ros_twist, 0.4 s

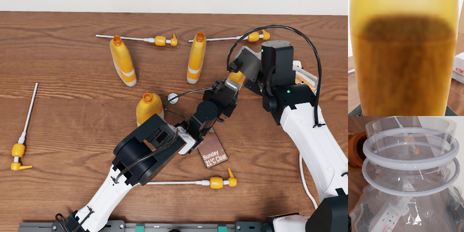R 429 -222 229, 73 -15 -67, 55 -44 71, 69. L 438 -164 102, 80 -60 -4, -60 -80 0, 38. Camera 15 34 916, 36 -2 -93, 1 -100 2

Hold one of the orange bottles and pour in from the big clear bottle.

right_twist: {linear: {x: 0.001, y: 0.014, z: 0.009}, angular: {x: 0.54, y: -0.17, z: -0.06}}
right_gripper: {position: 0.029}
left_twist: {linear: {x: 0.000, y: 0.000, z: 0.000}, angular: {x: 0.00, y: 0.00, z: 0.00}}
left_gripper: {position: 0.000}
